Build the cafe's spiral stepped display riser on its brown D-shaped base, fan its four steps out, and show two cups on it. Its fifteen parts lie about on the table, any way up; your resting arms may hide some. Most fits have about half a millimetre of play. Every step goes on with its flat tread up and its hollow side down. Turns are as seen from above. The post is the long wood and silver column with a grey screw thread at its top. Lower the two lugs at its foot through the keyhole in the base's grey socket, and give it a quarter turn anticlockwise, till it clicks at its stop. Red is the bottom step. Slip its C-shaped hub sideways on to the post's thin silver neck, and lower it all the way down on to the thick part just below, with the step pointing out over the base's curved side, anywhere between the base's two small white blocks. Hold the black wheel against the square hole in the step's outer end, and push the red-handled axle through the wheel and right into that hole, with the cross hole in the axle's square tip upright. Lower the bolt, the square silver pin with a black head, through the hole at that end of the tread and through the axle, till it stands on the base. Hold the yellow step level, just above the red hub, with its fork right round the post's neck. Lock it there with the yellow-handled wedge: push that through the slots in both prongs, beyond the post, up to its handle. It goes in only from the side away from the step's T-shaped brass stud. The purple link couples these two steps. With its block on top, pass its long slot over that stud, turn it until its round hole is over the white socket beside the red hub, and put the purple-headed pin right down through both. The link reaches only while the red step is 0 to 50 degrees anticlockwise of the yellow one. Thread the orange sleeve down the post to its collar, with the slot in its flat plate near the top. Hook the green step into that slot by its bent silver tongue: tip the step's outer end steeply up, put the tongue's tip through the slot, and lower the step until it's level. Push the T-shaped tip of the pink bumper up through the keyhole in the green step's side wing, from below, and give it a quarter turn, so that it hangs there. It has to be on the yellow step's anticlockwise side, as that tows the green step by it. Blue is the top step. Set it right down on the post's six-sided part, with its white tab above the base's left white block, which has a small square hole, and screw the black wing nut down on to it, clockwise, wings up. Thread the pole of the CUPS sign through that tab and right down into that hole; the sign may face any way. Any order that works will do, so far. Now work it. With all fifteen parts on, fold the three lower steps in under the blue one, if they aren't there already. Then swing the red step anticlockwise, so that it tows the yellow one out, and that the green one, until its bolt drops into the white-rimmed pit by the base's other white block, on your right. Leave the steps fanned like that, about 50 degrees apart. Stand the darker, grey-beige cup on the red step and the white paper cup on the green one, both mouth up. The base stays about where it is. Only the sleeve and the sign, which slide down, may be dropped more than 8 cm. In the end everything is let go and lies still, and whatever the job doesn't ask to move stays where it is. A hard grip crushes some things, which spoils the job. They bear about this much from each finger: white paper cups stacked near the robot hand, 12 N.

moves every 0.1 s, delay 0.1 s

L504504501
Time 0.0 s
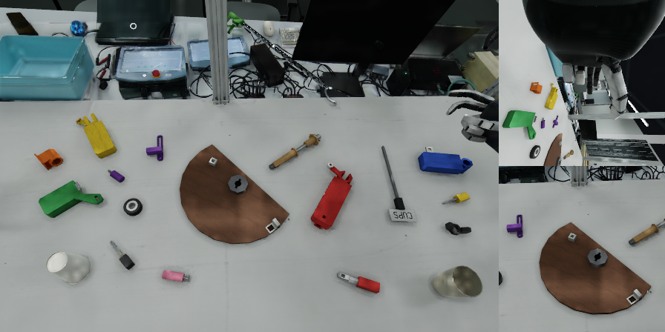C560 R644629371409471528520528594105 L333619323584454528516471406105

L514513502499500503500
L528528503498500507500
L541542502498500512500
L550553498498500515500
L555560491497500519500
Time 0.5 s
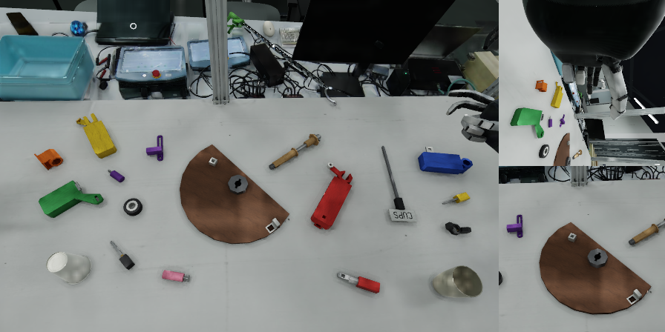C560 R644629371409471528520528594105 L343630324588463529519471406105

L555562483497501521500
L552561476497502522500
L545555471498504522500
L537545471498504520500
L526533475499504516500
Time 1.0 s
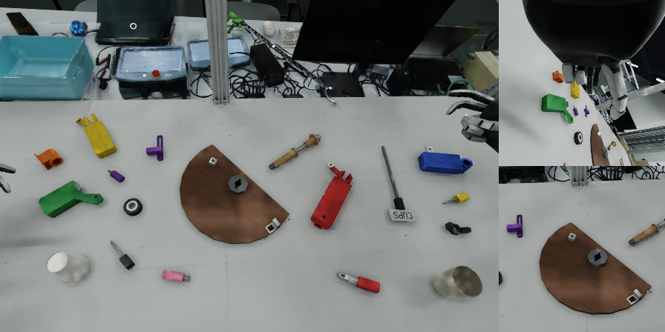C560 R644629371409471528520528594105 L366657315596495527525474407105

L516520483499502510500
L507509491499501504500
L502502497
hold
hold
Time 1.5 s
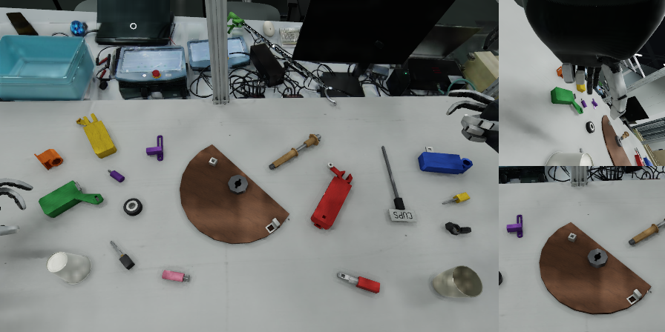C560 R644629371409471528520528594105 L371664309597506525525476406105

hold
R495506494500500498500
R481521479499498493500
R464540456498496486500
R452552435497493480500
R449555421497492476500
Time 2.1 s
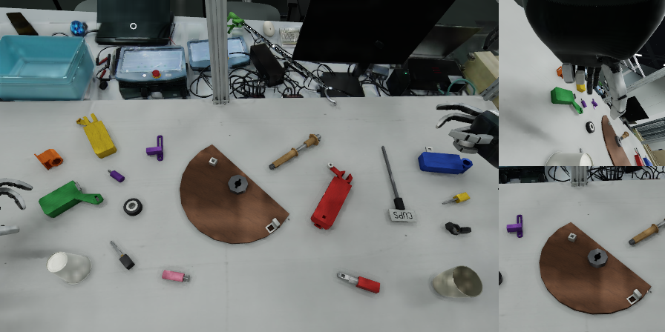C560 R636638362405481526520527594105 L371664309597506525526476406105

R453549417497490475500
R462538421498490476500
R473525436499491480500
R485514458500494486500
R494506481500497494500
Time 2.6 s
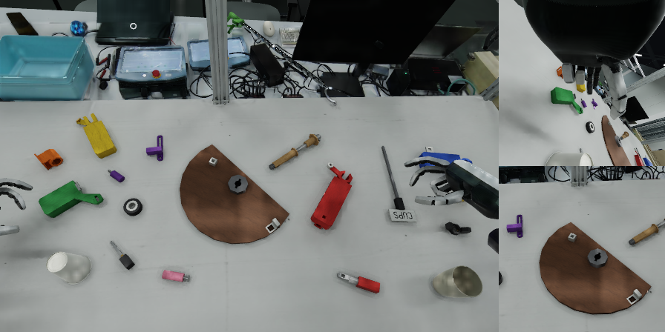C560 R618656329402516512516524596105 L371664309597506525525476406105

R499501495
hold
hold
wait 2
L504486511502507496486
L507472522504514492486
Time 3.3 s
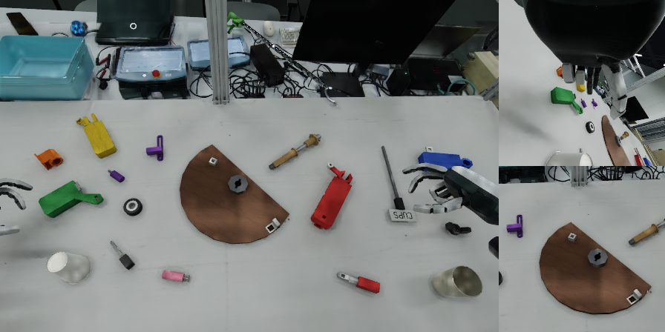C560 R617657326402519510515523596105 L371663309597506524525476406103

L508460531506519489481
L509461530505519489489
L509461530505519489482
L510461530505519489488
L510461530505519489491
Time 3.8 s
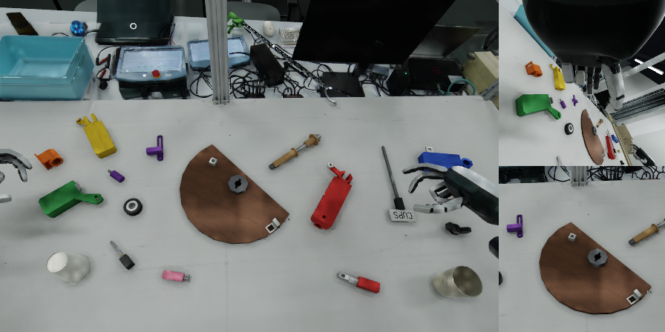C560 R617657326402519510515523596105 L375647322599489496494482402070

L510461530504519489500
L509461530504519489500
L509461530505519489500
L506475520503512493500
L503489509502505497500
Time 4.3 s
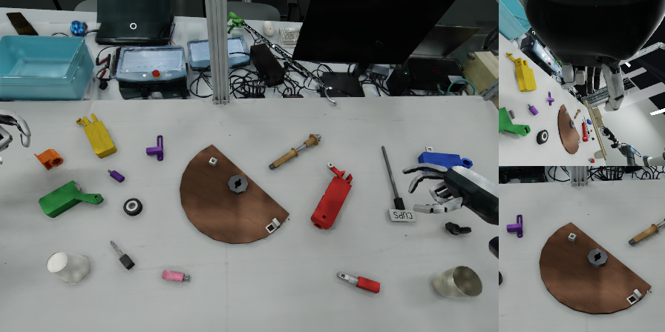C560 R617657326402519510515523596105 L379630335591474467464492407064

hold
hold
L502500500
L502500500
L502500500
hold
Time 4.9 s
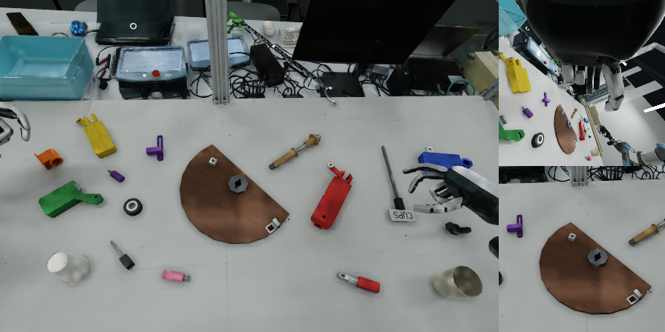C560 R617657326402519510515523596105 L379629336590473465462493408064

hold
L503503504
L512511513501502500500
L525524526502505500500
L541536538503508500500
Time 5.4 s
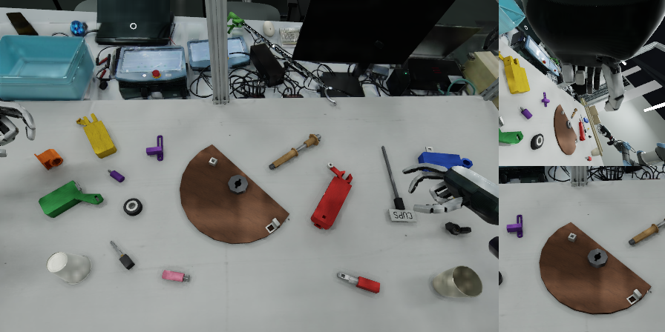C560 R617657326402519510515523596105 L382631338589473463460494408064

L558544545504509500500
L574550548506510499500
L590553547506510498500
L603554542506511497500
L612550534506511497500
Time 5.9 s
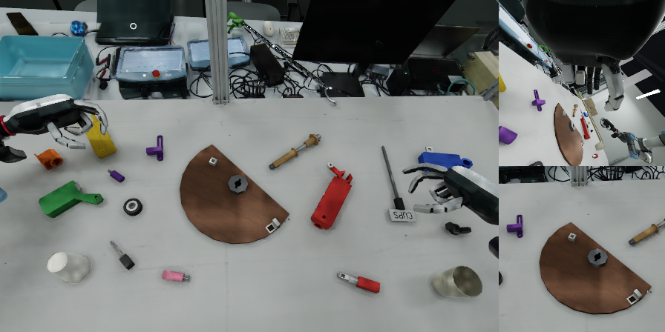C560 R617657326402519510515523596105 L412652358582475449447501415063

L616546524506511497500
L615539514506509496500
L608532504505508496500
L592524498504507496500
L571516495503505498500
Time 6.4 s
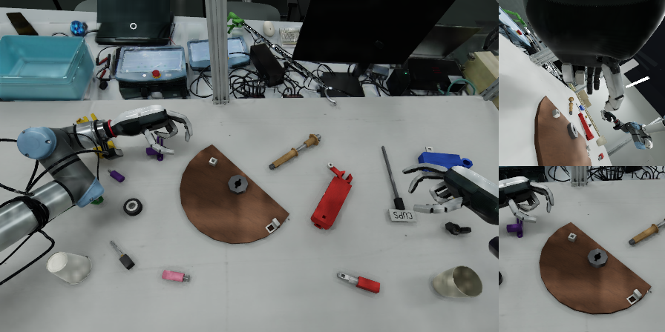C560 R617657326402519510515523596105 L462670366572476435436512424063

L545509495502503498500
L520504497
L504502499
hold
hold
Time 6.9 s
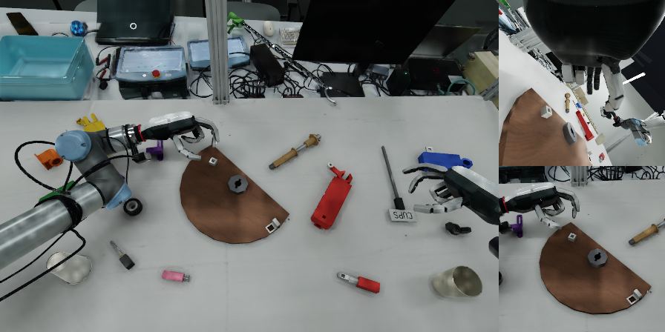C560 R617657326402519510515523596105 L477673365569476432433515427063

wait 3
R500486511501497493482
R500472522503494486482
R499459532505492481474
R498461531504492481484
R498460532504492481476
R498460532504491481484
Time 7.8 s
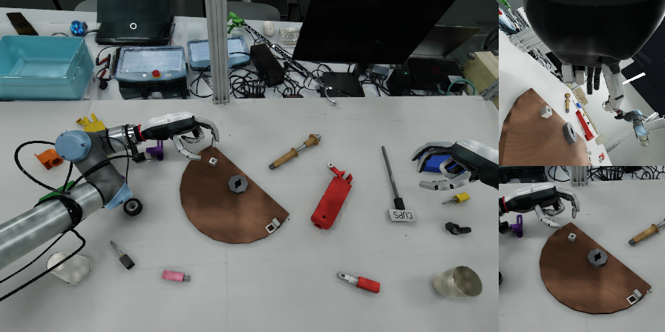C560 R617644336409541503511517598066 L477673365569476432433515427063

R498459532505491481488
R499461532504492481500
R499461532504492481500
R499461532504492481500
R499474521503494488500
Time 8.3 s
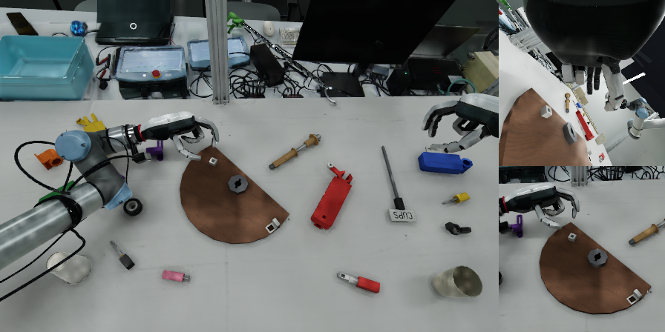C560 R617627350425566495501509600048 L477673365569476432433515427063

R499488510501497495500
hold
hold
hold
hold
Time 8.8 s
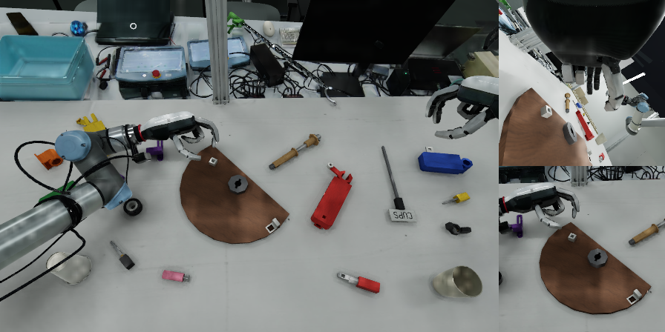C560 R617622354431572493498507600048 L477673365569476432433515427063

R498501503501500499500
R496508511501499497500
R492519523501497493500
R487530536501494489500
R480539545502492486500
R474546552503491483500
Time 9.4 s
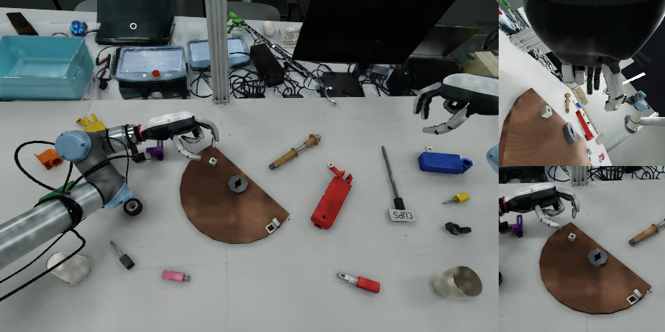C560 R614629363438578492494506600048 L477673365569476432433515427063

R466553556503490481500
R459556557503488478500
R451559555503486477500
R445560551503485475500
R439560546503484475500
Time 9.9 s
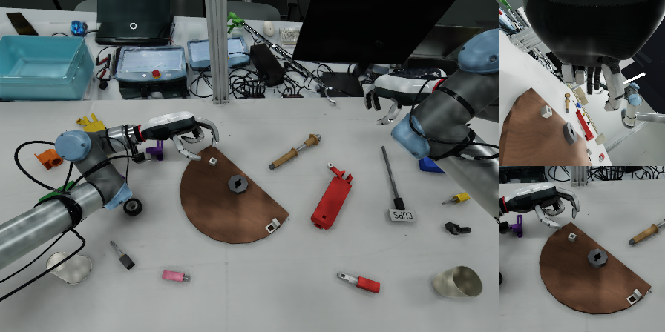C560 R598653388468594487479506598048 L477673365569476432433515427063

R434557538503483475500
R431553530503483476500
R430548521503483476500
R431542513503483477500
R434536506503484479500
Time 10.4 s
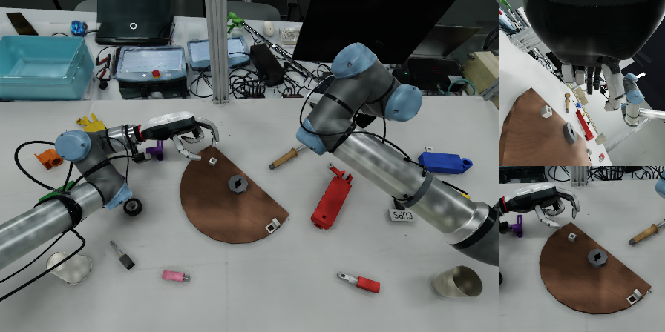C560 R569678403509599489458514590048 L477673365569476432433515427063

R439530501502485481500
R446523497502487484500
R455517495502489487500
R466512494502492490500
R479508495501495494500
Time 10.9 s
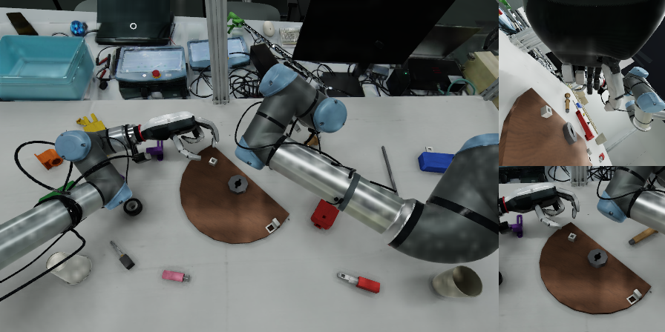C560 R546689403536593497446524580048 L477673365569476432433515427063

R489503497500497497500
R496501498
R498501499
R498501499
R498501499
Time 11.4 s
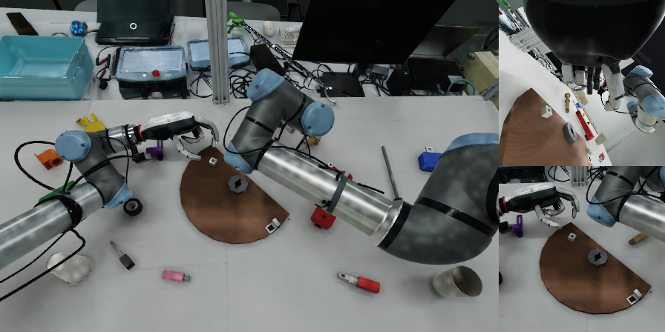C560 R542690402540592499444526579048 L477673365569476432433515427063

R498500499
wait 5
R501503494
R502505489
R504508485
R507509485
R507509485
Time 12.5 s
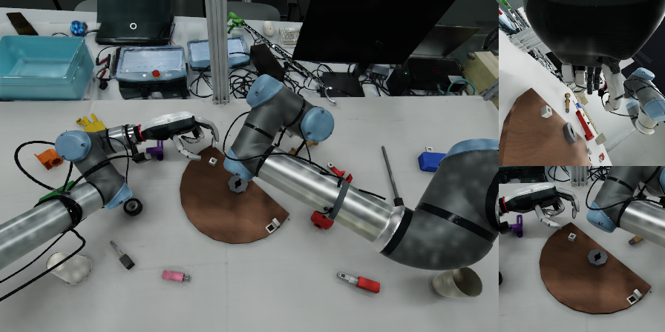C560 R542692399540592499443526578048 L477673365569476432433515427063

R505506489
R505506490
R505507489
R506508487
R506507488
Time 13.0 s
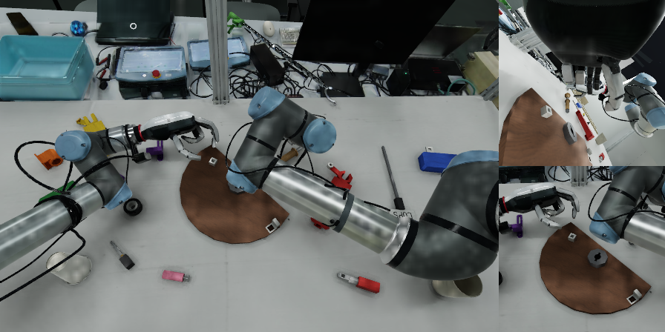C560 R543694393540592499443526578048 L477673365569476432433515427063

R506506489
R505506490
R505506491
R505507494
R506507496
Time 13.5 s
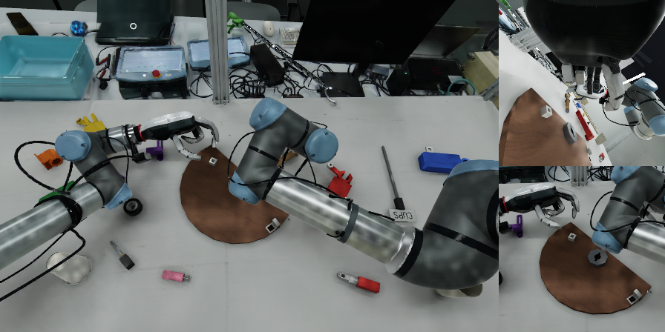C560 R544697388540592499443526578048 L477673365569476432433515427063

R505507498
R505507498
R504506498
R505506498
R504505498
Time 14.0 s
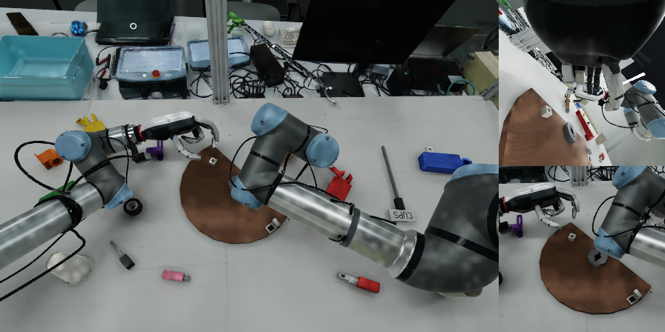C560 R545699387540592499444526578048 L477673365569476432433515427063

R504505499
R504505499
R504504499
R504504499
R504504499
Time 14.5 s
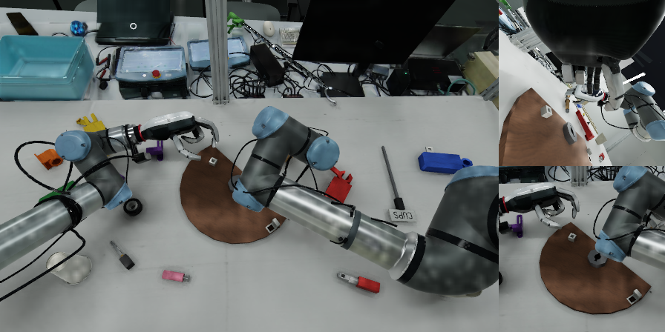C560 R546701387540592499444526578048 L477673365569476432433515427063

R504504499
R505504499
R504503499
R503503499
R503503499
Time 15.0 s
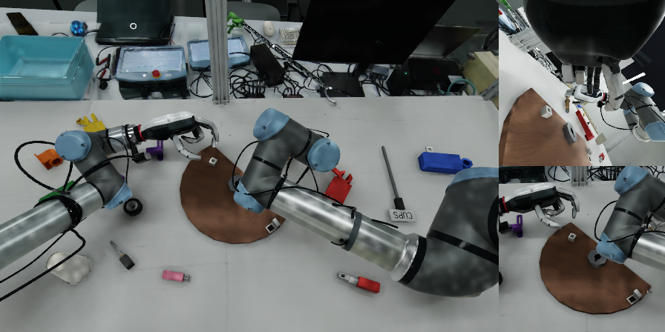C560 R546702386540592499444526578048 L477673365569476432433515427063

R503503499
R504504499
R503504499
R503503500
R503502500
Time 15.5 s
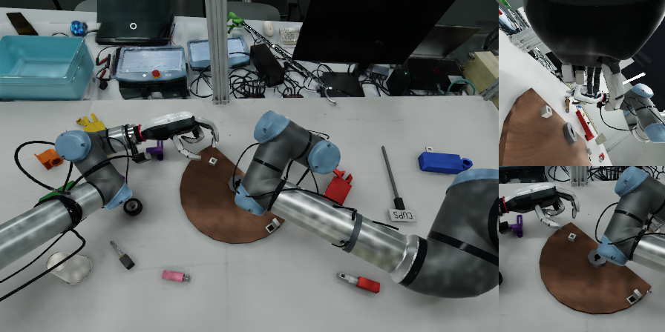C560 R547703386540592499444526578048 L477673365569476432433515427063

R503501500
R503501500
hold
R502501500
R502502500
R502503500
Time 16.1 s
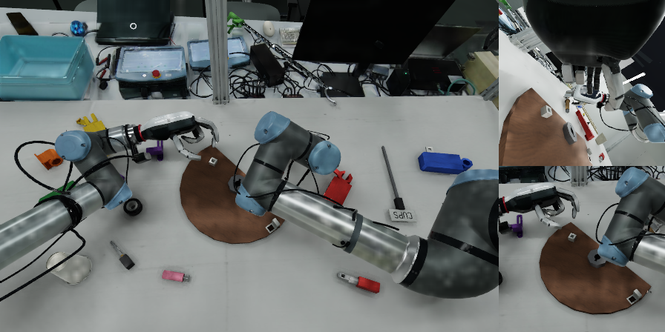C560 R548704386540591499444526578048 L477673365569476432433515427063

R501503500
R501503500
R502503500
R502503500
R501503500
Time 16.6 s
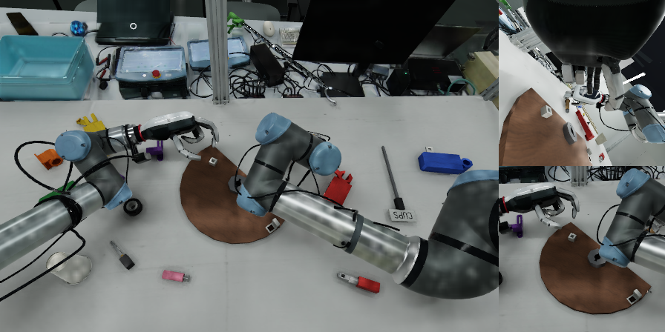C560 R548704386540592499444526579048 L477673365569476432433515427063

R501503500
R501503500
R501503500500500500495
R502503500500500500495
R502503500
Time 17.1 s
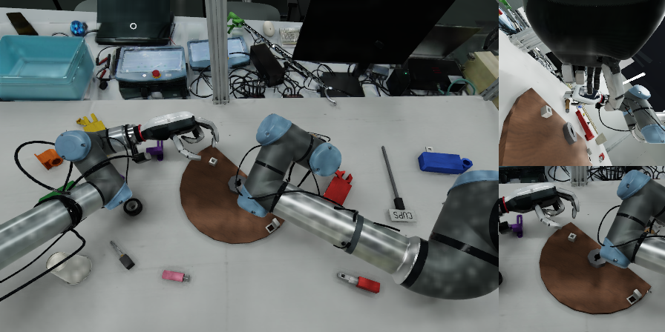C560 R548705386540592499444526579045 L477673365569476432433515427063

R502503500
R501503500
R502503500
R502503499500500500492
R502503499500500500492
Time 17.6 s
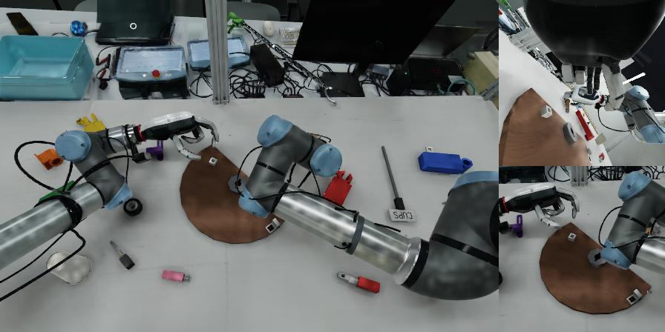C560 R549706386540592499444526579041 L477673365569476432433515427063

R501503500
R500502500
R501503500
hold
hold
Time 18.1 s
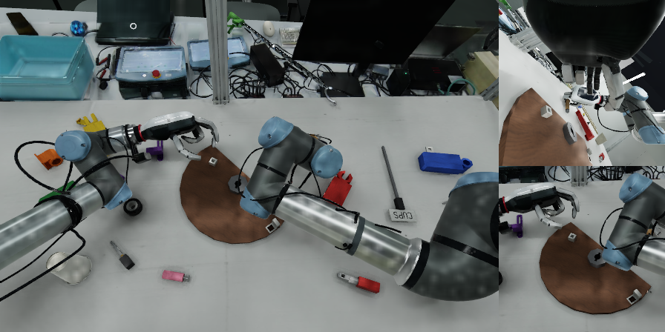C560 R550707386540592499444526579034 L477673365569476432433515427063

hold
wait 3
R500500500499500500468
R500500500499500500468
R499500500500500500481
R499500500500500500481
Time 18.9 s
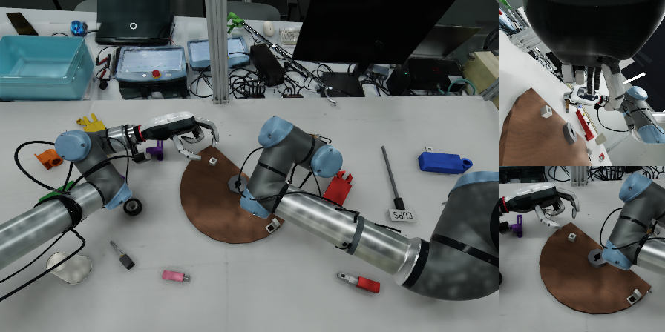C560 R550708386540592498444526578024 L477673365569476432433515427062

R499499500500500500481
hold
hold
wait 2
R499485500
R499471500
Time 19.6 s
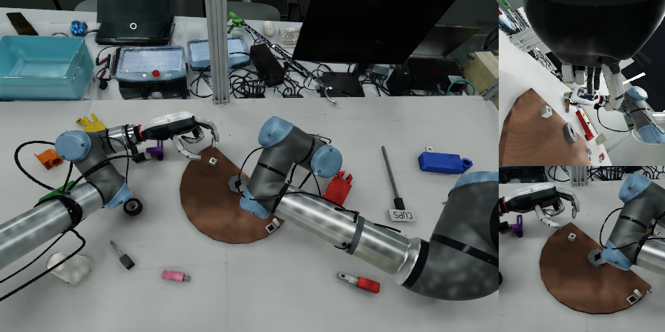C560 R550708385540591498444526578024 L477673365569476432433515427062

R495461498500502506490
R492463495499505511490
R486472490499508517490
R484479489498509518490
R483485488498510519490
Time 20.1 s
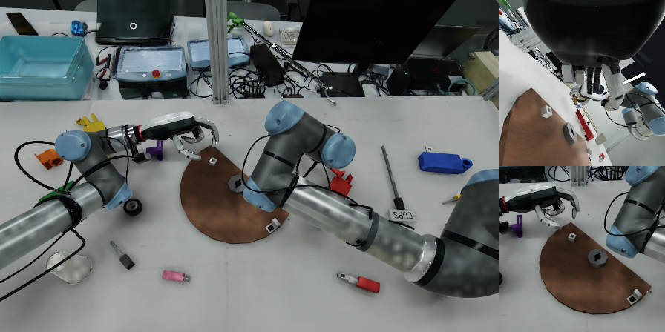C560 R546694383527596495445520581024 L477673365569476432433515427062

R483485488498510519490
R483484489499510519490
R483485489499509519490
R481486487498509519490
R482486487498509519490
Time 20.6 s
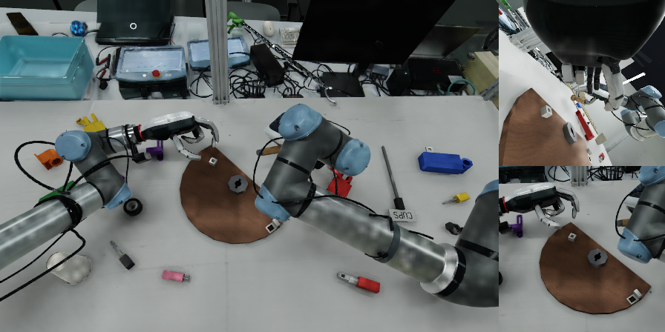C560 R538688377496599490454507589024 L477673365569476432433515427062

R481486487498510520490
R482486487498509520490
R482486487498509520490
R482486487498509519490
R481486487498510519490
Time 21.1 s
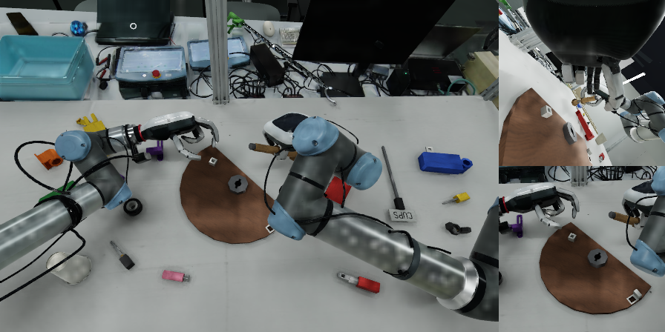C560 R530682371465593489467498594024 L477673365569476432433515427062

R481486487498510519490
R481485487498509519490
R482485487498509519490
R481485487498509520490
R482486486498510520490
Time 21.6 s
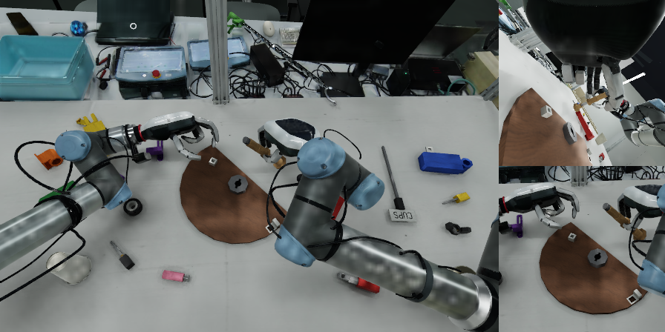C560 R521676365438578493482494598024 L477673365569476432433515427062

R481486486499510520490
R482485486498509519490
R481485487498509519490
R482485487498509519490
R481485487498510519490
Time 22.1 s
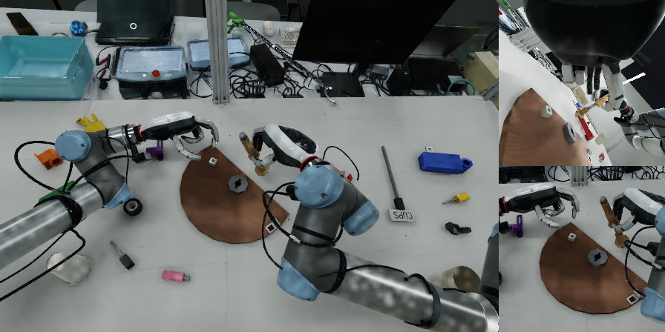C560 R513670359417556502499495600024 L477673365569476432433515427062

R482485487498510520490
R485489490499508516490
R487492492500505512490
R491496494500504508490
R492497495499503508490
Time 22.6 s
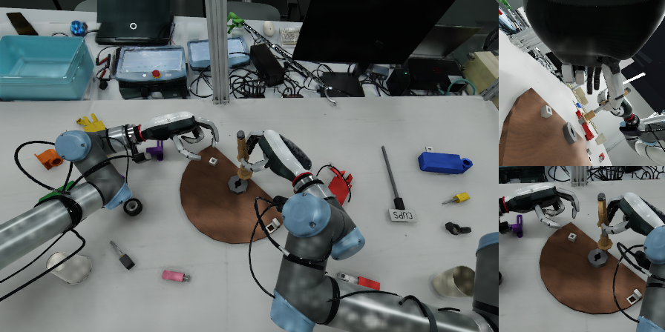C560 R507665354407534512512498599024 L477673365569476432433515427062

R492497495499503507490
R495497498500502505490
R497501499
R499503500
R499504500
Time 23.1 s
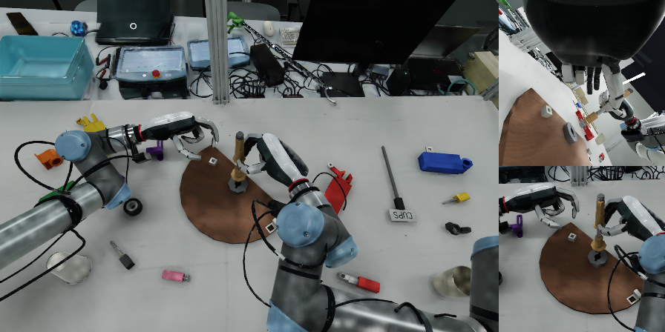C560 R504665353405527515516500599024 L477673365569476432433515427062

R499503500
R500504500
R500504500
R500503500
R501503500
